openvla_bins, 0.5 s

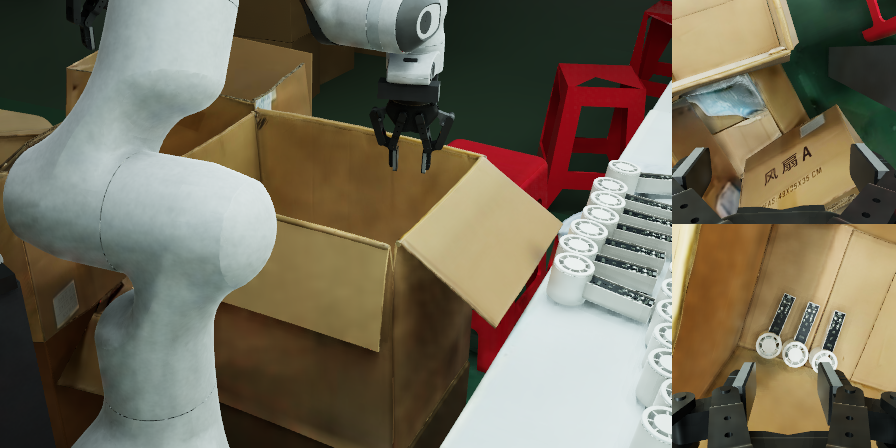R 121 -104 1339, 0 88 48, -98 -10 17, 39. L -357 -298 1326, -2 88 48, -73 31 -61, 85. Camera 688, 0 -88 -48

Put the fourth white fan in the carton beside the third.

177 133 86 128 83 102 116 128 128 128 128 128 128 255
